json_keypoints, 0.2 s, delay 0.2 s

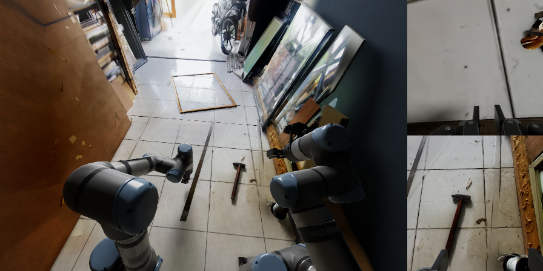R 377 -359 424, 46 0 -89, -1 -100 -1, 88. L 435 72 46, 0 0 -100, 98 -19 0, 20. Camera -80 -44 986, 70 4 -71, 9 -100 3
{"right": {"points": [322.8, -359.5, 531.0, 377.9, -305.3, 424.6, 377.0, -412.9, 423.7]}, "left": {"points": [434.7, 71.9, 166.1, 454.4, 67.9, 46.0, 414.7, 75.5, 46.1]}}

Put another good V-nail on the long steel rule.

{"left": {"points": [527.0, 149.0, 176.1, 546.7, 150.7, 56.1, 506.9, 146.8, 56.2]}}
